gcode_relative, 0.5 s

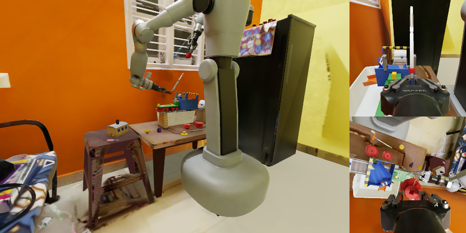R 349 4 627, 4 43 -90, -25 88 41, 36. L 336 189 305, -6 -93 -36, -100 5 3, 10. Camera -814 885 450, 81 -53 -25, -54 -84 1

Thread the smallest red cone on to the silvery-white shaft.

T1 G91 G1 X4.5 Y3.4 Z0.9 A-2.1 B0.4 C0.2 S0.0
T2 G91 G1 X9.2 Y-21.1 Z19.2 A-4.5 B-0.2 C-0.4 S0.0
